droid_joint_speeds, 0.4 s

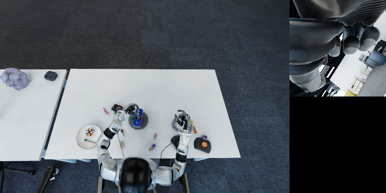R joints -4 -30 -17 -14 -1 7 9, 353 -216 272, 50 84 19, 67 -52 53, 24, tips -40 75 128, -38 112 129, -32 75 77, -47 78 73, -57 81 60. L joints -40 32 -28 -1 2 40 -29, 381 33 183, -6 -86 -50, 100 -5 -3, 10, tips 15 83 128, 12 107 127, 14 81 76, 29 84 75, 42 84 66. Camera -6 -28 1121, 48 2 -88, 8 -100 2

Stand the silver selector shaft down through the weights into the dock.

[0.00, 0.00, 0.00, 0.00, 0.00, 0.00, 0.00, 0.67, 0.000, 0.000, 0.000, 0.000, 0.000, 0.000, 0.000, 0.000, 0.000, 0.000, 0.000, 0.000, 0.000, 0.000, 0.000, 0.05, -0.02, -0.01, 0.04, 0.01, -0.08, 0.04, 1.00, 0.000, 0.000, 0.000, 0.000, 0.000, 0.000, 0.000, 0.000, 0.000, 0.000, 0.000, 0.000, 0.000, 0.000, 0.000]
